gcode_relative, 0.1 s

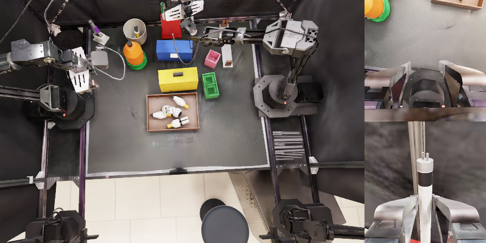R 367 -31 273, 94 29 -16, 29 -96 -1, 17. L 33 281 254, 3 -15 -99, -99 -15 0, 42. Camera -287 -21 1020, 19 -1 -98, -6 -100 0

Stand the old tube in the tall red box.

T1 G91 G1 X0.1 Y0.0 Z-9.1 A0.0 B0.0 C0.0 S0.0
T2 G91 G1 X0.0 Y0.0 Z0.0 A0.0 B0.0 C0.0 S42.2
